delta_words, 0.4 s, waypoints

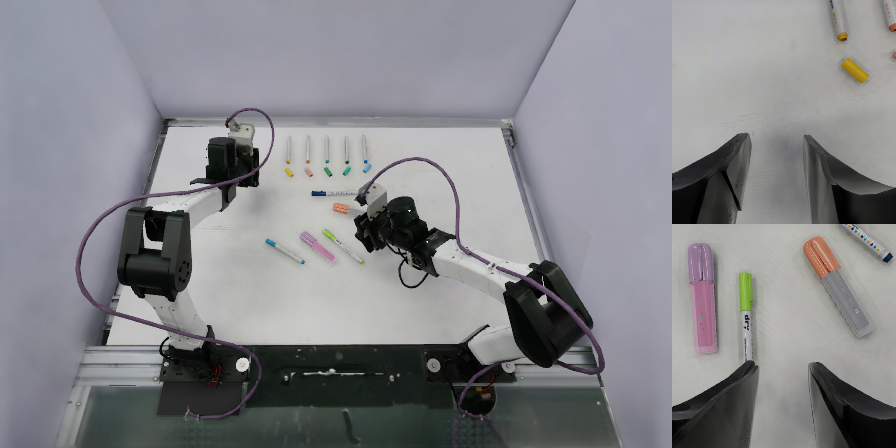R 79 851 474, -57 55 61, 72 -1 69, 33. L -231 852 657, 13 55 82, 99 0 -15, 40. Camera 954, 1 87 50, 100 -1 0

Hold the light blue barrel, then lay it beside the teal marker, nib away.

R right 44 up 8 near 7 tipnear 1 ccw 3 open 1 L right 0 open 1
